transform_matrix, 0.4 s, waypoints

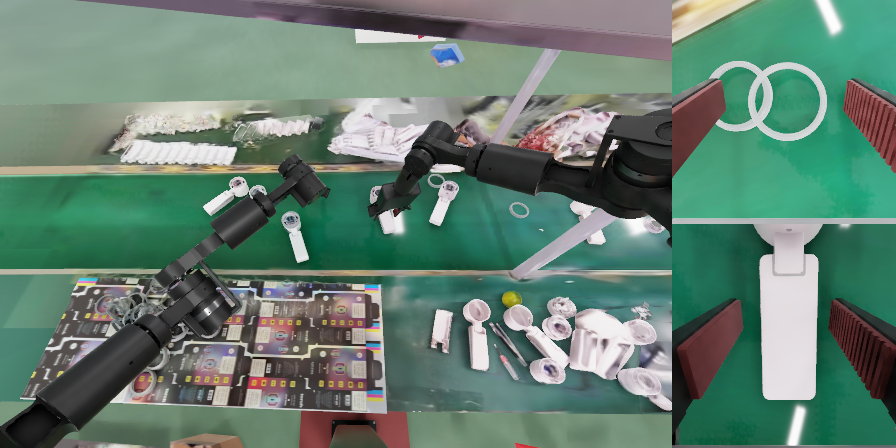R 624 -99 26, 27 6 -96, 21 -98 0, 62. L 740 150 22, 50 -1 -86, -34 -92 -19, 81. Camera 114 33 810, 52 3 -85, 1 -100 -3
right matrix: 0.941 0.208 0.267 0.624 0.200 -0.978 0.059 -0.099 0.273 -0.003 -0.962 0.026; gripper: 0.062
left matrix: 0.793 -0.344 0.504 0.740 -0.392 -0.920 -0.011 0.150 0.467 -0.189 -0.864 0.022; gripper: 0.081

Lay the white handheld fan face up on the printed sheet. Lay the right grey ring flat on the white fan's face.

right matrix: 0.941 0.209 0.265 0.624 0.200 -0.978 0.059 -0.099 0.272 -0.002 -0.962 0.022; gripper: 0.024
left matrix: 0.793 -0.344 0.503 0.740 -0.391 -0.920 -0.013 0.148 0.467 -0.186 -0.864 0.017; gripper: 0.047
